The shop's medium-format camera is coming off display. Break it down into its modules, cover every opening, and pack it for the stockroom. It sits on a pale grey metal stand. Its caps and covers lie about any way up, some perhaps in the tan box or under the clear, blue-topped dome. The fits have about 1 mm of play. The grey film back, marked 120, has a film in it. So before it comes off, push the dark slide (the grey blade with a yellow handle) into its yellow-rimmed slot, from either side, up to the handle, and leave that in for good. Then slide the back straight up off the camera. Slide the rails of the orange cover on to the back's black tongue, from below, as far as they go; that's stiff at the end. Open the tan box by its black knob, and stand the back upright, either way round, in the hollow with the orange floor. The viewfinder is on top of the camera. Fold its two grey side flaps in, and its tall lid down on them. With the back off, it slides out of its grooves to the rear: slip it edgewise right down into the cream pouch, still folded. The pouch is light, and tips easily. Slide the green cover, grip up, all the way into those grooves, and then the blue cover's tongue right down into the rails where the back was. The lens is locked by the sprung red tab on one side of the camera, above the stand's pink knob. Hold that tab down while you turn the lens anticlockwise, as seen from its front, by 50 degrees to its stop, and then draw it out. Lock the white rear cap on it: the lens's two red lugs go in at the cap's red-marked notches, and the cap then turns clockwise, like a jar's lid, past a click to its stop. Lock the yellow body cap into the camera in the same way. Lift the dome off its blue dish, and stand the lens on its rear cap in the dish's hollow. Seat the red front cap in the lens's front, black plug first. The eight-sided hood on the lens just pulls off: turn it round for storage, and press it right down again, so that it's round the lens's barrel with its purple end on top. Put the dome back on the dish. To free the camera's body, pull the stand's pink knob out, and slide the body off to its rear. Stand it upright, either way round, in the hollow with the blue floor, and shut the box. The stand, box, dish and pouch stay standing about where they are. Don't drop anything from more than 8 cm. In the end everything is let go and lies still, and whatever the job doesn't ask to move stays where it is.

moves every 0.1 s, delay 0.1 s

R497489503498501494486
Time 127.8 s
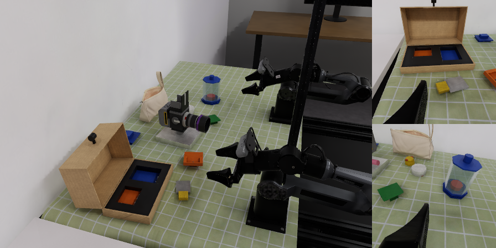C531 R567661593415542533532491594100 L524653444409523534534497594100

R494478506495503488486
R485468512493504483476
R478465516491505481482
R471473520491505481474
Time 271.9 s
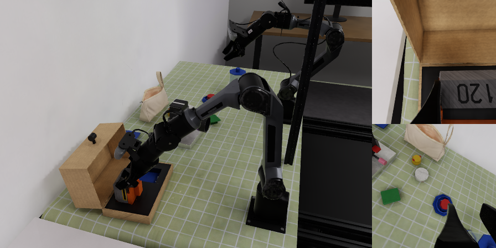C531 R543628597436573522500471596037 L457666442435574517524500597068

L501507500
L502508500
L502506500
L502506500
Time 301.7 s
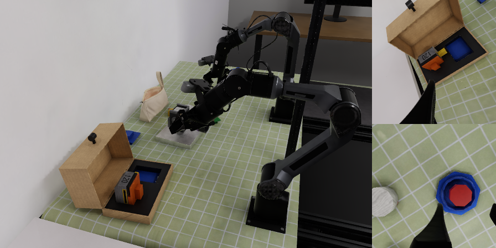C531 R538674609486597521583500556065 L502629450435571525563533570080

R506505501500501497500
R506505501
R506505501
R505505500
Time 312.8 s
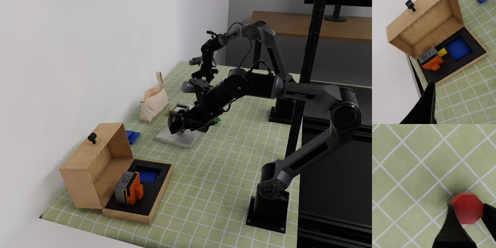C531 R527688645491597523591499540039 L502629450435571525563533570080

R500505499
R501505499
R501505498
R501505498
R501505498
R501505498
R501505498
R501505499
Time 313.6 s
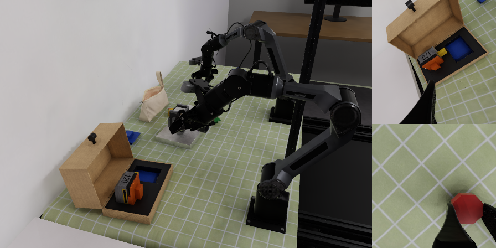C531 R527688645490597524592500540039 L502629450435571525563533570080

R501504499
R500500500500500500490
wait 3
R500501500500500500514
R500500500500500500512
R500500500500500500510
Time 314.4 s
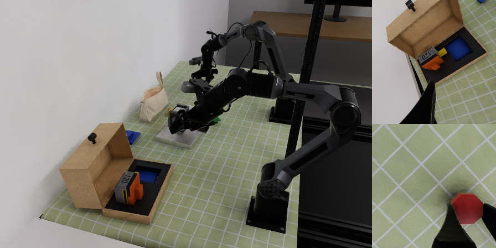C531 R527688645490597524592500540045 L502629450435571525563533570080

hold
R499496501
R498496500
R500484497
R503471494
R502467492505494503505
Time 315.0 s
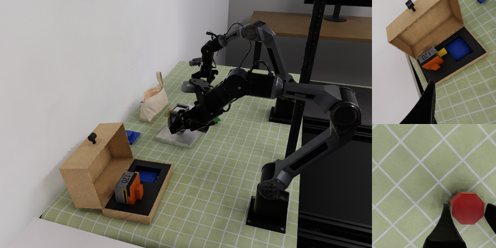C531 R527689645491597523592499540050 L502629450435571525563533570080

R499468490509488506505
R494478490512482508507
R490485492514479509500
R487487491514478510506
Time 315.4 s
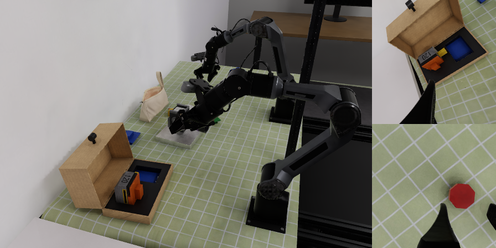C531 R528681642483594530587500549058 L502629450435571525563533570080

R486487489514478510500
R485486485514478511506
R485486482513477511500
R485486478513477511505
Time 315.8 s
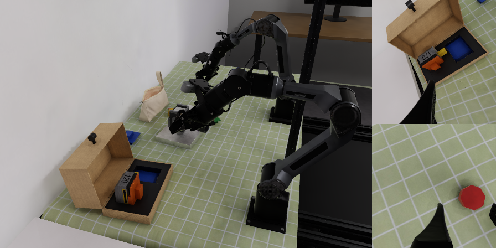C531 R524680639466587536573501568065 L502629450435571525563533570080

R485485476512477511500
R486486472511477511505
R486487469510477512500
R487488465510476512506
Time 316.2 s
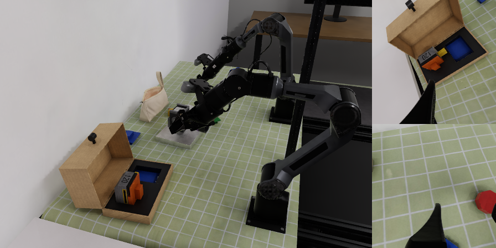C531 R520678632449579534555499584071 L502629450435571525563533570080

R488489463509476512500
R489490459508476512506
R490491457507475513500
R491494455505476513500
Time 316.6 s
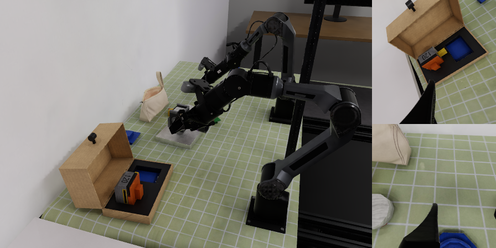C531 R516678621433570524532498595078 L502629450435571525563533570080

R492495453504476512500
R493495465503483509500
R495499466501484508500
R497503466500484507500
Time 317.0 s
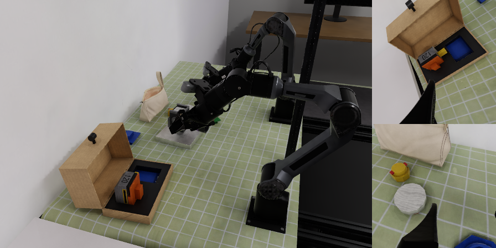C531 R514677609422562510511498599079 L502629450435571525563533570080

R498505466499484507500
R498507469499486506500
R498507475499489505500
R498506480499491504500
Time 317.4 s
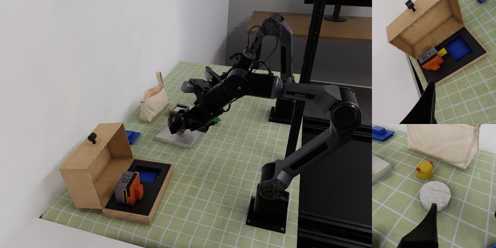C531 R512680598417556495495501600079 L502629450435571525563533570080

R498505485499493503500
R498504487499494502500
R498503489500495502500
R499503490500495502500
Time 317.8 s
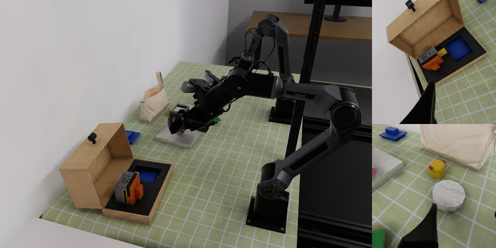C531 R512682593417554489489503599079 L502629450435571525563533570080

R499503490500495502500
R499503490500495502500
R499502492500496502500
R499501495
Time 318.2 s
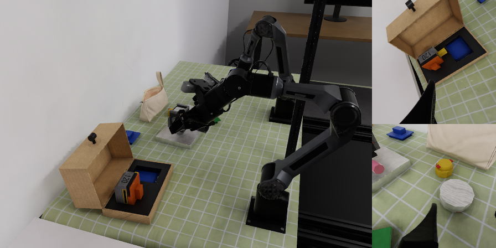C531 R511684590417553484484504599079 L502629450435571525563533570080

R499499497
R499499498
R499499498
hold
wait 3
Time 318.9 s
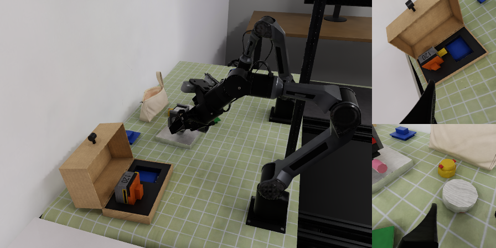C531 R511684589417552483482504598079 L502629450435571525563533570080

hold
hold
hold
hold
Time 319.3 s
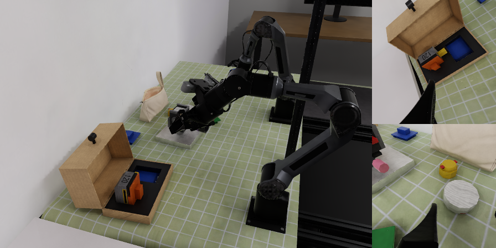C531 R511684589416552482481503598079 L502629450435571525563533570080

hold
R492504499500501500500
R485507498500502500500
R481507499
R483503502
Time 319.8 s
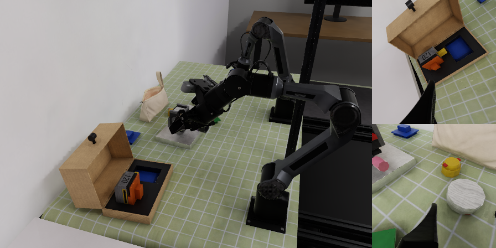C531 R510686587417553482481504598079 L502629450435571525563533570080

R485502502
R486502502501502501500
R487502502
R487502502
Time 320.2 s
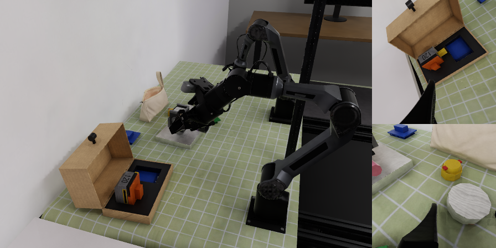C531 R506688586417553483483504598079 L502629450435571525563533570080

R490501503
R490501502
R490501503
R490502502
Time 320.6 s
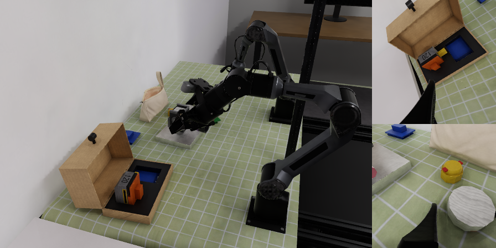C531 R503689586416552484483504598079 L502629450435571525563533570080

R492501503
R495500503
R496498504
R496498504
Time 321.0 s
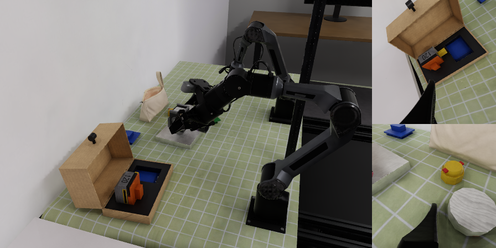C531 R502690586416552484483504598079 L502629450435571525563533570080

R496498503
R496498503
R496498503
R496498504
R496498504
R497499503
R498499503
R498499503
R498499503
R498499503
R498499503
R498499502
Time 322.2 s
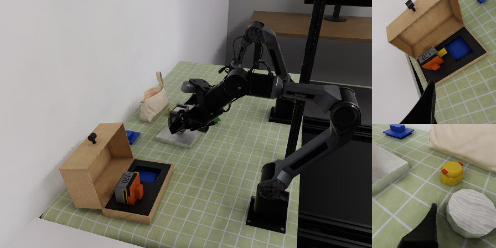C531 R501690586416552484483503599079 L502629450435571525563533570080

hold
hold
hold
hold
R500499501500501500460
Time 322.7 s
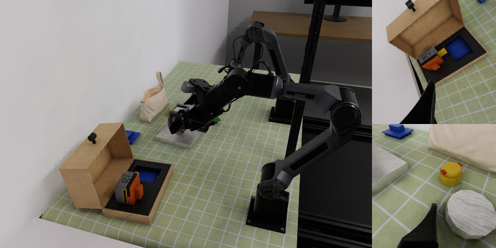C531 R501690587416552484483503599079 L502629450435571525563533570080

R500499500500501500460
R500500500500500500460
R500500500500500500460
R500499499501500500460
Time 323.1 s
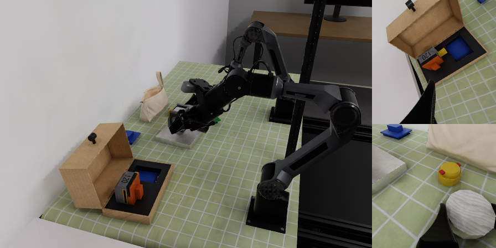C531 R501690587416552485484503599058 L502629450435571525563533570080

R500499499501500500460
hold
hold
hold
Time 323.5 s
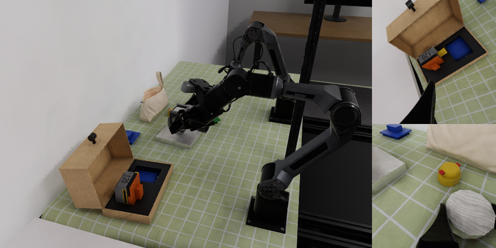C531 R501690587416552486485503599058 L502629450435571525563533570080

hold
R501488499
R501477499
R504470491501497500490
R506468481502494500490
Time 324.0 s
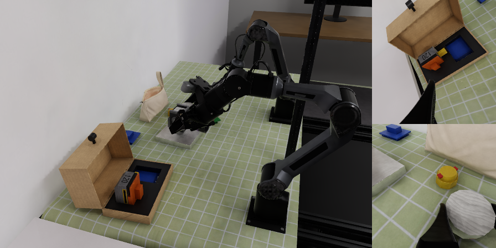C531 R501686588416553487485501599058 L502629450435571525563533570080

R511474469505490499490
R516482462508488497490
R517488462508488497490
R519492462509487497490
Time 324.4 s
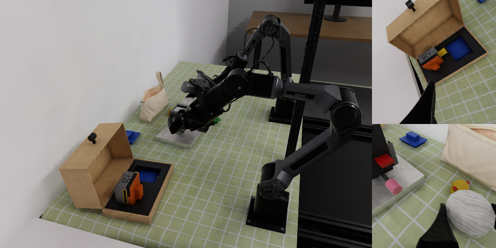C531 R503677578418555482474494596058 L502629450435571525563533570080

R520493461510486497490
R518495468509488497490
R520497468511487497490
R522498466512486497490
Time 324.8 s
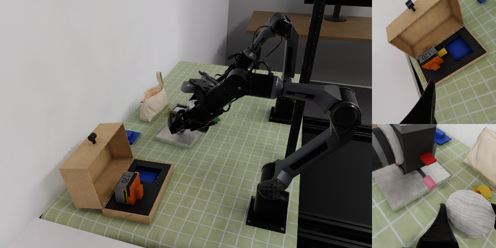C531 R508674567423560477461485591058 L502629450435571525563533570080

R519499473510488497490
R521501473511487497490
R524502472513486497490
R527503469516484497490
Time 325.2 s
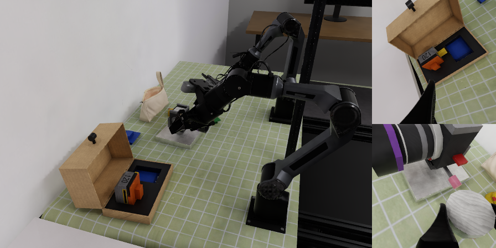C531 R514672557429565474448475581058 L502629450435571525563533570080

R528504469517483497490
R528504473518484497490
R528505476518484498490
R527505479518484498490
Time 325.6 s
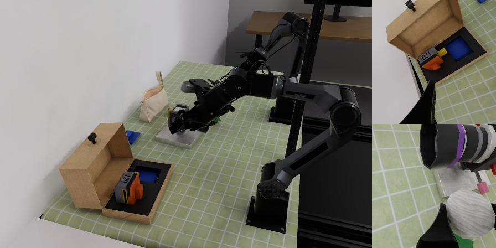C531 R521673546436572474433463564058 L502629450435571525563533570080

R526506481518484499490
R525505483519484499490
R523505484519484500490
R521504486519485501490
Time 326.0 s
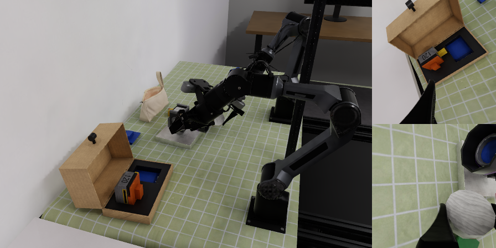C531 R529674538442579479422454542058 L502629450435571525563533570080

R518501486519485502490
R515499486518486503490
R513498487518486504490
R512499487519486505490
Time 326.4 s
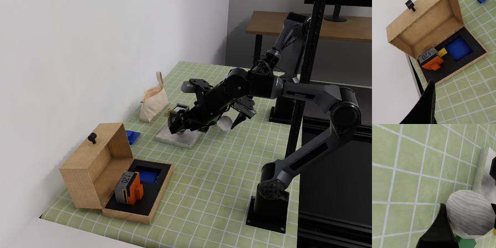C531 R536675533445582486417447517058 L502629450435571525563533570080

R511499487519486505490
R511501487520486505490
R510502488520486505490
R509502488521487506490
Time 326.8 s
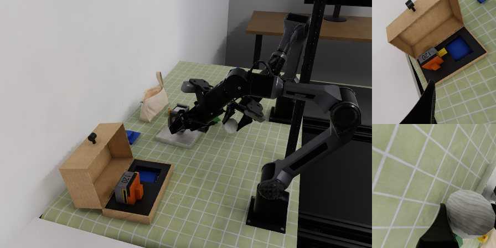C531 R541674526443582493419442491058 L502629450435571525563533570080

R509502487521487507490
R508502486520487507490
R507503485519488507490
R504502490514492505490
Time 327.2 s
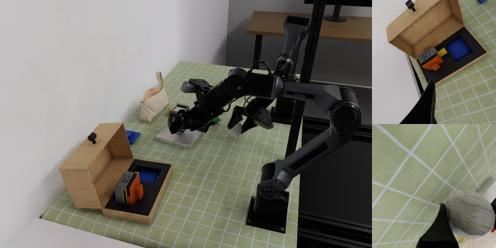C531 R545675521438579501426442466058 L502629450435571525563533570080

R503503492512493505490
R502504492511494505490
R502505492510494505490
R501504493508495504490
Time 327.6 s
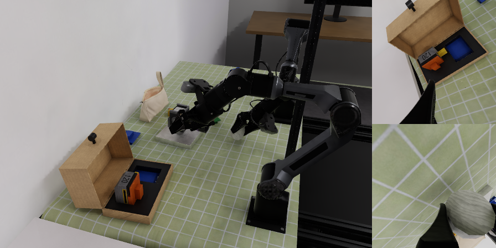C531 R547676517435576506432445452058 L502629450435571525563533570080

R499505496505497503490
R497506498503499503490
R497507499502500502490
R497507500
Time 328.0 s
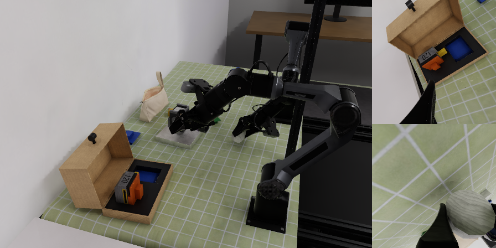C531 R548678515433574507435447446058 L502629450435571525563533570080

R497505500
R498503500
R498502500
R498502500
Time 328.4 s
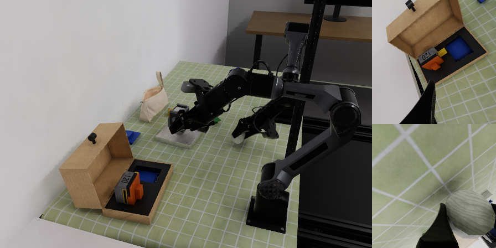C531 R547679515433574508435447446058 L502629450435571525563533570080

R498502500
R498502500
R498502500
R498501500
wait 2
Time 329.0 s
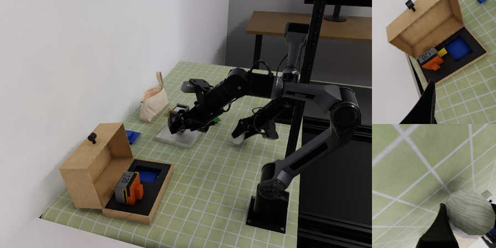C531 R547679515433573508435446446058 L502629450435571525563533570080

hold
R500503501
R500506501
R500507501501500501490
R501509502
